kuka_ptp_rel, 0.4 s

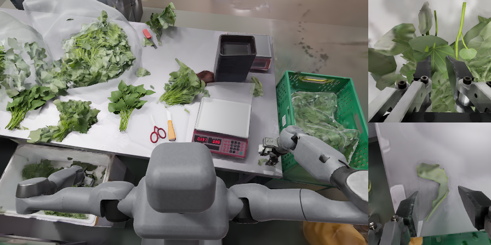R joints -53 -40 -5 123 37 -10 -49, 259 -440 37, 1 -1 -100, 100 -9 1, 50. L joints 37 -8 56 -77 21 -5 24, 181 646 -323, 4 17 -98, -96 26 1, 19. Camera -86 -6 1095, 47 1 -88, 2 -100 0

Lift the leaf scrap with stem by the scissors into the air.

R: PTP_REL {A1 -1.48, A2 1.52, A3 0.03, A4 -0.04, A5 -0.93, A6 -1.01, A7 1.44}
R: GRIP(50.4)
L: PTP_REL {A1 -1.71, A2 7.34, A3 -1.44, A4 -8.02, A5 -0.63, A6 -0.37, A7 3.30}
